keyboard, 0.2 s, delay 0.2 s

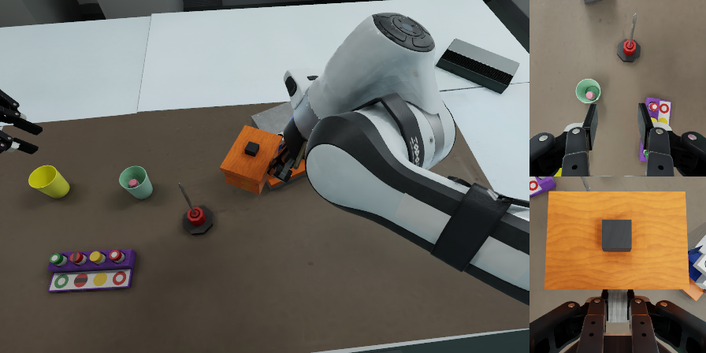R 20 502 319, -36 93 10, 37 4 93, 19. L -420 416 328, 49 87 10, 19 0 -98, 42. Camera 810, 0 86 51, 100 0 0

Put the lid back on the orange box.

R> d30 f28 w4 e9 x19 L> x1
